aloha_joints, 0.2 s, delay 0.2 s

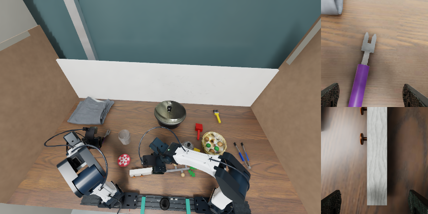R joints 57 96 62 -36 -18 -40, 156 81 95, -8 43 -90, 99 17 -1, 62. L joints 48 91 46 -12 37 36, 311 450 104, 74 -7 -67, -2 -100 9, 59. Camera -84 45 882, 67 1 -74, 5 -100 2
[0.832, 1.595, 0.810, -0.215, 0.644, 0.628, 0.65, 0.994, 1.681, 1.075, -0.624, -0.312, -0.694, 0.68]

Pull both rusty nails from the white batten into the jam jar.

[0.858, 1.678, 0.811, -0.157, 0.703, 0.762, 0.64, 0.994, 1.681, 1.075, -0.624, -0.312, -0.694, 0.67]
